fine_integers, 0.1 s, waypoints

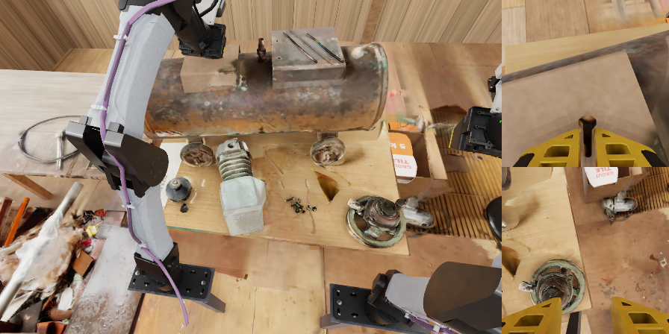R 254 -350 297, 43 -10 -90, -20 -98 1, 29. L 466 174 340, 65 -7 -76, -13 -99 -2, 5. Camera -90 -20 694, 54 14 -83, 14 -99 -7
25432,-34992,29701,29933,-3004,6944,2903,46552,17356,34039,29092,-2017,10876,490

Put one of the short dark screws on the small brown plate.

25422,-34981,29721,29977,-2867,6984,2897,48024,16680,33499,28519,-2426,11283,0
